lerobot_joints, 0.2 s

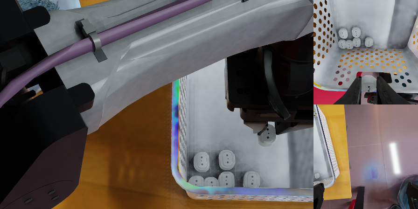R joints -12 75 90 -79 -6 -12, 273 -270 300, 45 1 -89, 2 -100 0, 90. L joints -44 120 110 -86 9 -59, 255 -52 143, -19 -3 -98, 26 -96 -2, 16. Camera 25 -6 770, 33 10 -94, 29 -96 0
{"right_j1.pos": -12.5, "right_j2.pos": 74.7, "right_j3.pos": 89.7, "right_j4.pos": -79.3, "right_j5.pos": -6.1, "right_j6.pos": -12.3, "right_grip.pos": 100, "left_j1.pos": -44.0, "left_j2.pos": 120.5, "left_j3.pos": 110.3, "left_j4.pos": -86.2, "left_j5.pos": 9.0, "left_j6.pos": -58.8, "left_grip.pos": 18}

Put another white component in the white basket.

{"right_j1.pos": -12.5, "right_j2.pos": 74.7, "right_j3.pos": 89.7, "right_j4.pos": -79.3, "right_j5.pos": -6.1, "right_j6.pos": -12.3, "right_grip.pos": 100, "left_j1.pos": -42.5, "left_j2.pos": 122.4, "left_j3.pos": 111.1, "left_j4.pos": -84.7, "left_j5.pos": 9.1, "left_j6.pos": -56.9, "left_grip.pos": 13}
